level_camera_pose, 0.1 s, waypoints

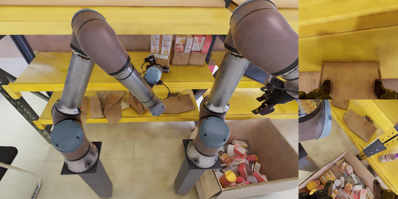R 526 551 486, -14 94 33, 56 -19 80, 75. L 77 612 884, 16 44 88, -98 0 18, 81. Camera 660, 1 73 69, 100 -2 0
R632638371486594533556481580075 L519653471516544588402500518081

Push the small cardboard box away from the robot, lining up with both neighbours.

R631637372486594533557481580076 L520652474513543589401500514080
